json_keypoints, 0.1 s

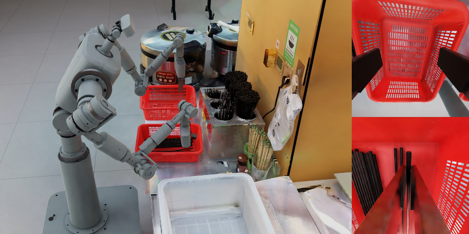R 434 -27 57, 10 12 -99, -13 -98 -13, 5. L 456 412 197, 0 -1 -100, 0 -100 1, 88. Camera 168 -1551 1320, 11 82 -56, 99 -13 0
{"right": {"points": [421.6, -41.7, 175.4, 435.5, -14.5, 58.6, 432.3, -39.5, 55.2]}, "left": {"points": [456.4, 413.4, 317.4, 456.1, 358.6, 197.9, 455.7, 466.3, 197.0]}}

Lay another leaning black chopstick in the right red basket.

{"right": {"points": [424.3, -39.6, 169.3, 437.2, -15.5, 52.0, 434.6, -36.0, 49.3]}, "left": {"points": [456.2, 413.4, 317.4, 456.1, 358.7, 197.8, 455.7, 466.2, 197.0]}}
